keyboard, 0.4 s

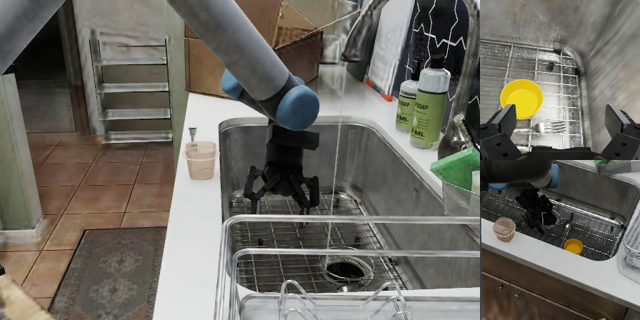R 75 454 750, -10 67 -73, -98 -20 -5, 80. Camera 648, 0 40 92, 100 0 0

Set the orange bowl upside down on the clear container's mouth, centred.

> d22 f69 s28 k9 q2 l7 x1
